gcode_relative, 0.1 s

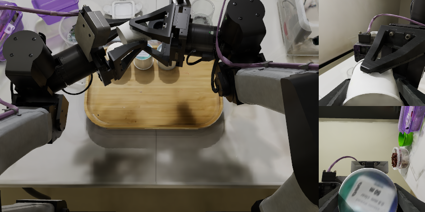R 333 42 222, 15 99 1, 1 0 -100, 48. L 328 51 222, 52 -85 0, -85 -52 0, 48. Camera -2 2 704, 37 0 -93, 0 -100 0

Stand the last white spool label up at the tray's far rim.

T1 G91 G1 X-0.4 Y0.3 Z0.4 A0.0 B0.0 C0.0 S34.8
T2 G91 G1 X1.6 Y0.3 Z2.2 A-0.1 B-0.2 C0.3 S34.9
